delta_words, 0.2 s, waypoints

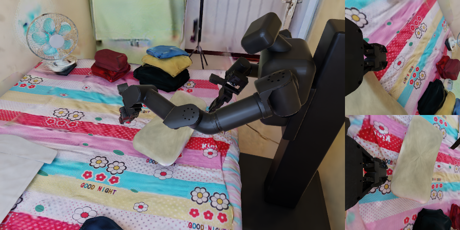R 224 881 1115, -47 88 7, 13 -1 99, 0. L -238 862 1004, -27 82 50, 88 1 47, 0. Camera 969, 1 63 77, 100 -1 0

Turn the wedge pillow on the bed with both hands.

R left 2 down 28 near 1 tipaway 0 L right 11 down 30 near 7 tipright 1
